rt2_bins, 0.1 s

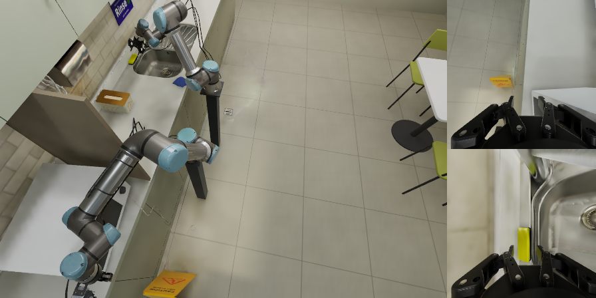R 714 -497 82, 53 1 -85, -85 -1 -53, 58. L 166 1069 198, 14 17 -98, 98 8 15, 62. Camera -353 928 1293, 10 -47 -87, -98 -21 0

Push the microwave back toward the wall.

0 128 128 128 128 128 128 86 127 128 128 128 128 128 78
